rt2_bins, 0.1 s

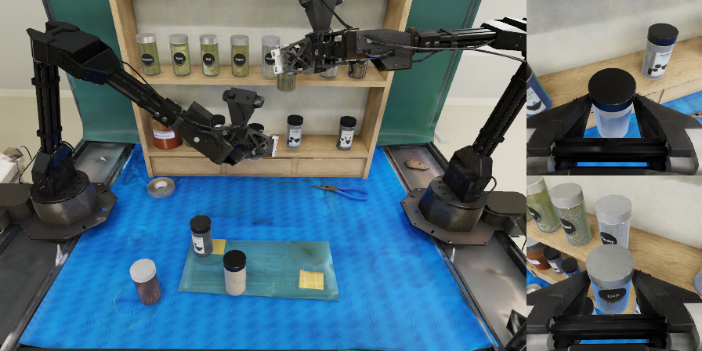R 142 -56 359, 80 45 -39, 49 -87 -1, 42. L 134 17 170, 89 -30 -35, -33 -95 -2, 41. Camera -621 5 603, 81 -1 -59, 0 -100 2

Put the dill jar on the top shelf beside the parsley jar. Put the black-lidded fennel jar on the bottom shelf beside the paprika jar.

0 129 124 132 128 128 113 128 132 126 128 127 127 128 130
